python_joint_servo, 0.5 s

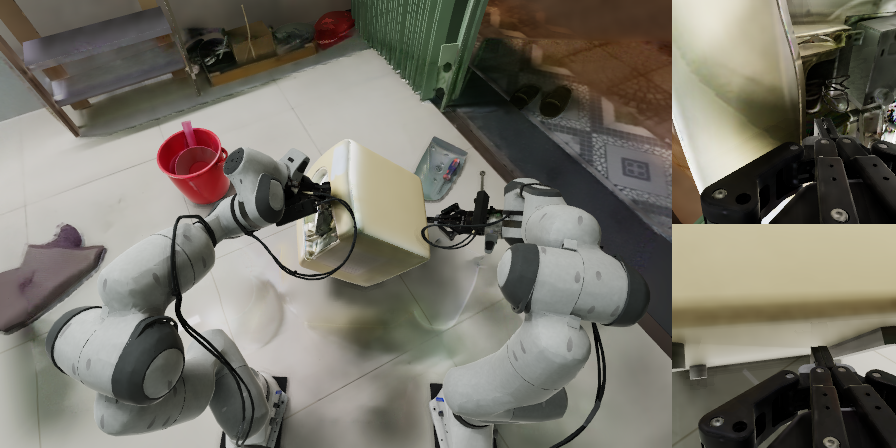R joints 0 11 -16 -135 80 105 32, 525 -223 204, 27 89 -36, 96 -26 9, 0. L joints -51 -24 35 -140 -26 143 0, 495 103 345, 25 -56 -79, 1 81 -58, 0. Camera -111 41 1218, 52 4 -86, 4 -100 -2
right.servo_j([0.000, 0.185, -0.282, -2.350, 1.397, 1.831, 0.556])
right.gripper.move(0.000)
left.servo_j([-0.888, -0.416, 0.617, -2.447, -0.456, 2.491, -0.006])
left.gripper.move(0.000)

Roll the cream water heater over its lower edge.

right.servo_j([-0.033, 0.254, -0.299, -2.316, 1.376, 1.788, 0.513])
left.servo_j([-0.847, -0.328, 0.429, -2.339, -0.282, 2.454, -0.260])
